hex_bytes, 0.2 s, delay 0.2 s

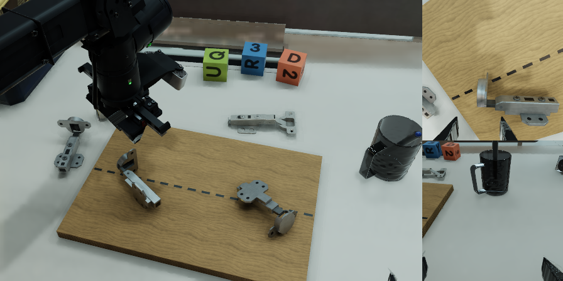R 261 507 235, 12 27 96, 99 0 -12, 88. L -127 490 482, -2 99 13, 72 10 -68, 31. Camera 613, 0 73 69, 100 0 0

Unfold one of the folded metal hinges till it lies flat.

80080080080080080000080680B7FF800800800A89
